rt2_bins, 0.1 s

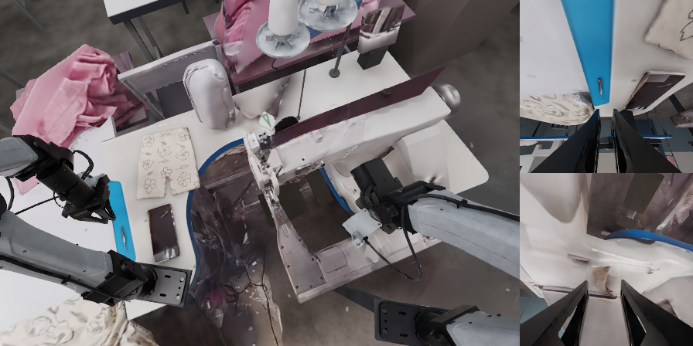R 254 -236 74, 23 -24 -94, 68 73 -2, 45. L 138 485 83, -38 -21 -90, 50 -87 0, 19. Camera 92 13 712, 33 11 -94, 13 -99 -7

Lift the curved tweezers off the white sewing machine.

0 127 128 125 127 129 128 97 128 128 128 128 128 128 204
